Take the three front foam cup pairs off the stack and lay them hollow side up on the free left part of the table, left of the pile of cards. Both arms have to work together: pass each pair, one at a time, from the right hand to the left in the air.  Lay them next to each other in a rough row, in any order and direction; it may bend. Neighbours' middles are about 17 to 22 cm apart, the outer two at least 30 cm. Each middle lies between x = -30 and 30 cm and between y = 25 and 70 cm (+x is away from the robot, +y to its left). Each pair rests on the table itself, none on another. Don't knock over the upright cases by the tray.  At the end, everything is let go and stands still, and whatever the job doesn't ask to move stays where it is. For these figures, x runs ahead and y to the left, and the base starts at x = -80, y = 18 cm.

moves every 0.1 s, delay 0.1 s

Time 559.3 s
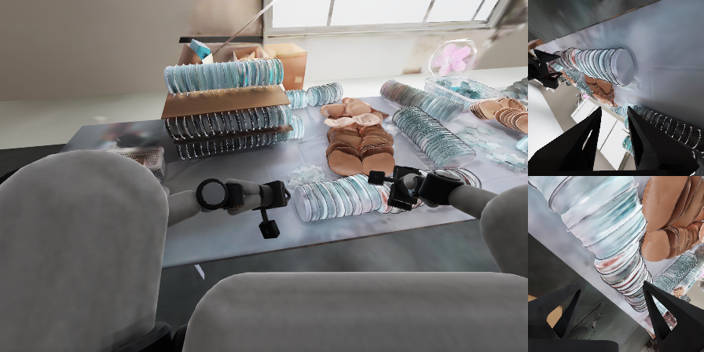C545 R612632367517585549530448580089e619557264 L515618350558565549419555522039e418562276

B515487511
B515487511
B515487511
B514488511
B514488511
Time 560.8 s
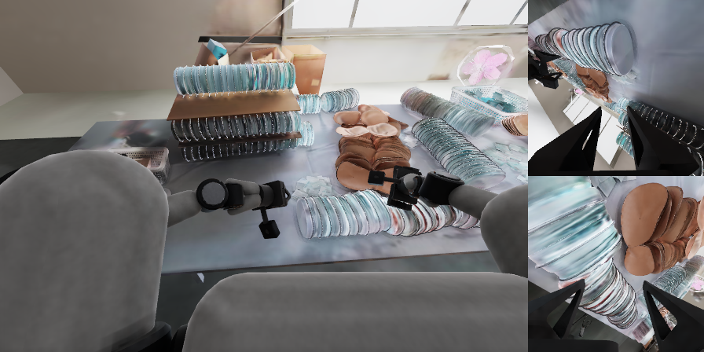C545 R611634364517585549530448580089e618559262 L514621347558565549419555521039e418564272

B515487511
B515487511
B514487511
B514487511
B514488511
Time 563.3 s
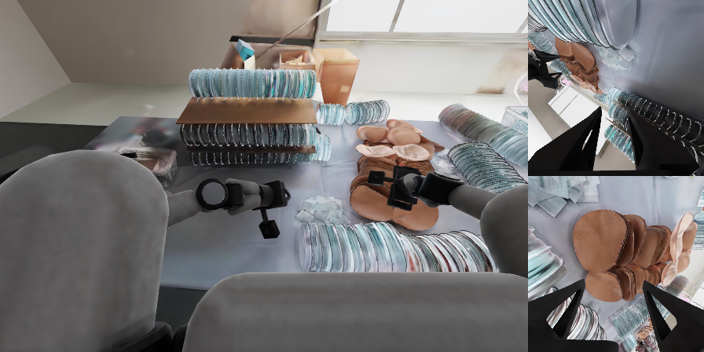C545 R613633367517585550529448580089e620558264 L516619350558566549419555521039e419563275

B506494504
hold
hold
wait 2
R505509493
R510518486
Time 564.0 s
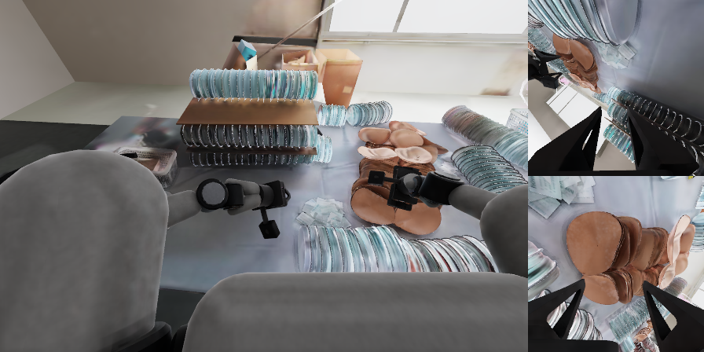C545 R621636362518585549531448579089e626561259 L523622347558566548420555523039e425565274

R515529477499499500500
R519535472499499499500
R521534477
R516533483
R510527498
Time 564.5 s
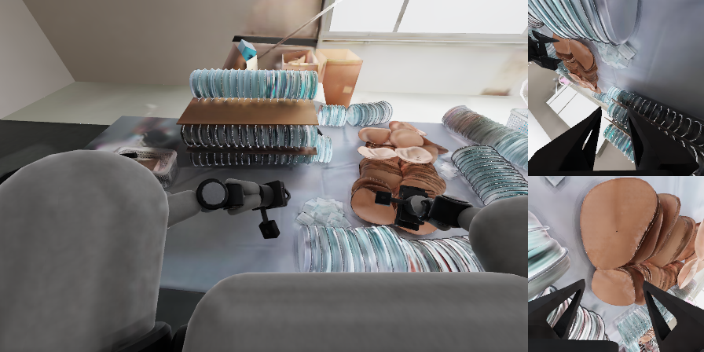C545 R629652351518586547530449581089e626563256 L523622347558566548420555523039e425565274

R504522509
R497512508
R495502506
R497500503
R497499502
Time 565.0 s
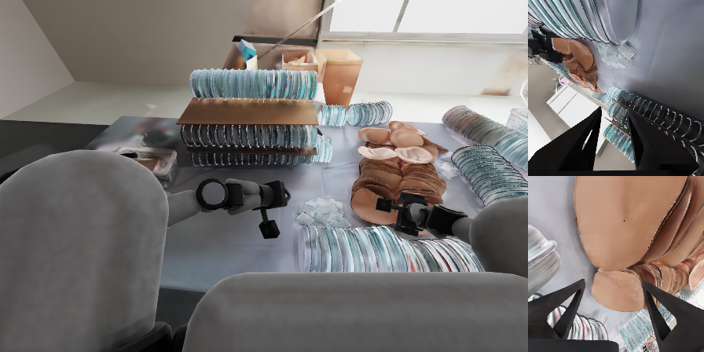C545 R632658353519585549530448580089e624569255 L523622347558566548420555523039e425565274

R496500502
R497500501
R497500501
hold
hold
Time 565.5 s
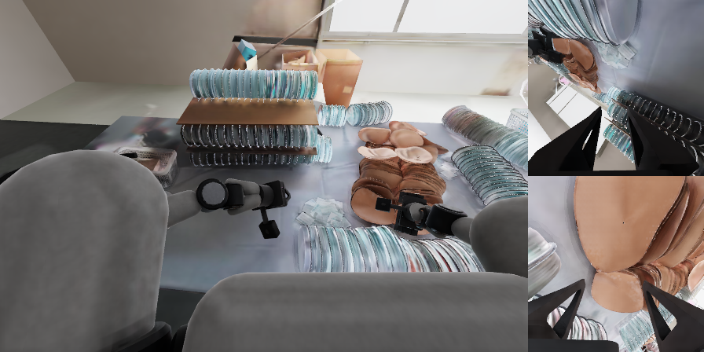C545 R631658353519585549530448580089e625568255 L523622347558566548420555523039e425565274

R501499499502496504500
R503498497504493509500
R510497494505494509500
R513499492504494508500
R507504496503496506500
R507506500502499503500
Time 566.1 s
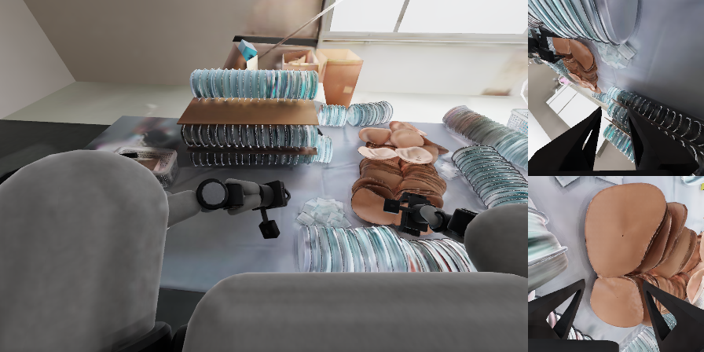C545 R631657352498583555528448581089e626566254 L523622347558566548420555523039e425565274

R503506503502499502500
R500506504502499502500
R502506504502499502500
R502503505
R502500504
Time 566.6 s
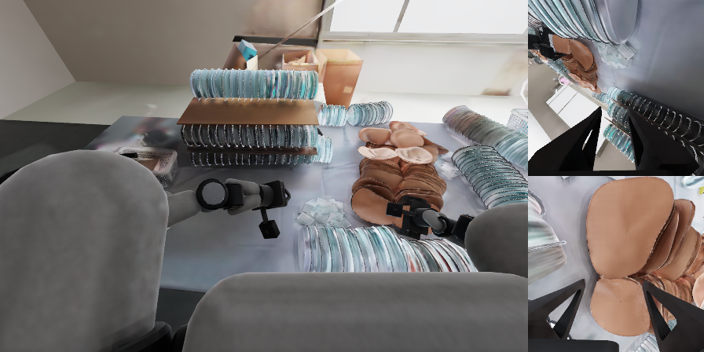C545 R631661353494582557528447580089e625569253 L523622347558566548420555523039e425565274

R501498503
R502498502
R503498501
R502499501
hold
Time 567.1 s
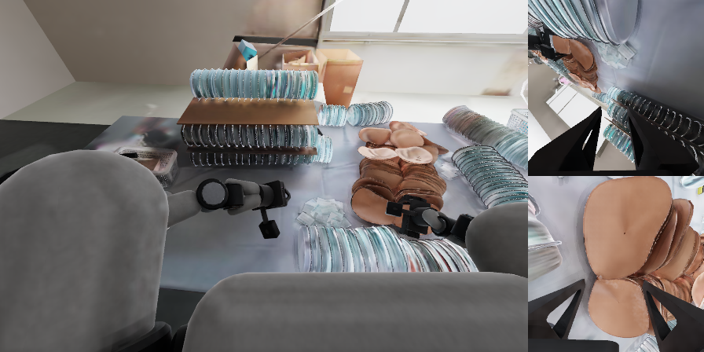C545 R631660354494582558528446579089e624571254 L523622347558566548420555523039e425565274

hold
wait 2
R500502502
R501504504500500501500
R500506505
R500506505
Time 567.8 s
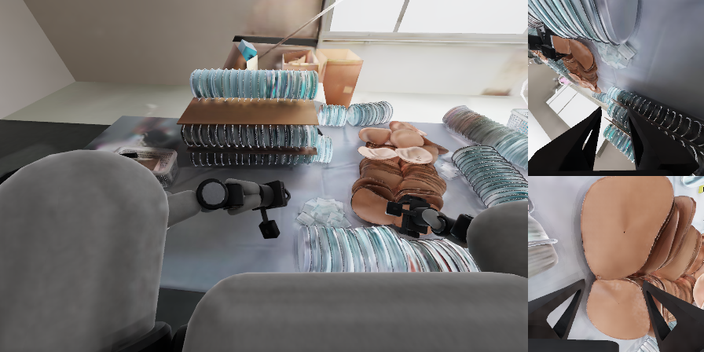C545 R632662355494582557528446580089e623572255 L523622347558566548420555523039e425565274

R498505505
R498506505
R499506505
R498506504
R498506504
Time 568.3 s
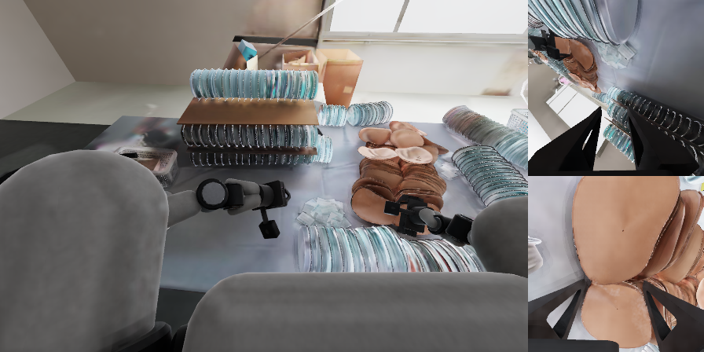C545 R633664357494581558528446579089e621576256 L523622347558566548420555523039e425565274

R498507504
R498507504
R498504503
R498501501
hold
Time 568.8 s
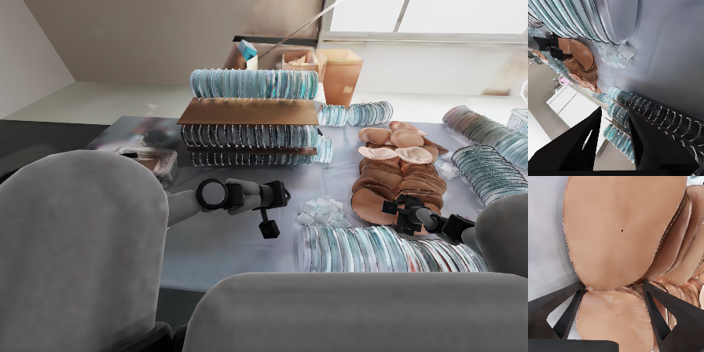C545 R633666359494581558529446579089e619579258 L523622347558566548420555523039e425565274

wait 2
R500501499500501501495
R500501499500501501495
R499501499500500500492
R499501500500500500492
R501500500500501500492
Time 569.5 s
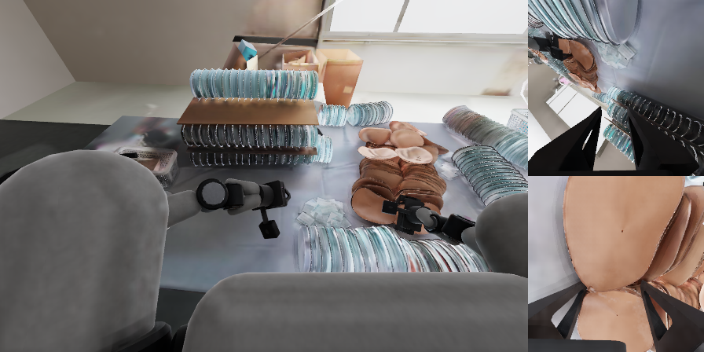C545 R633666359494581558529446579080e619579258 L523622347558566548420555523039e425565274

R500501500500501500492
R500501499500500500492
R501500500500500500492
R500500500500500500492
R500500500500500500495
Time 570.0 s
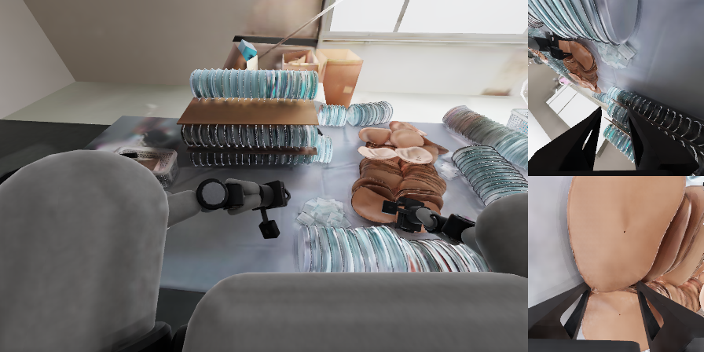C545 R633666359494581558529446579069e619579258 L523622347558566548420555523039e425565274

R500500500500500500495
R500497498500500500506
R500495496
R500496496
R504499497
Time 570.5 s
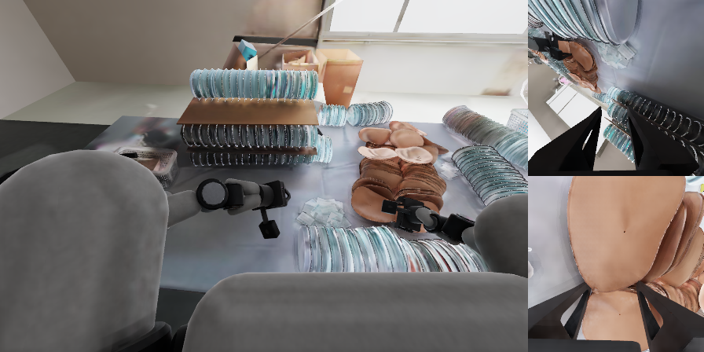C545 R632665359493581558529446579069e619578258 L523622347558566548420555523039e425565274

R503500498
R502500499
R502500499
R502500499
R502500499
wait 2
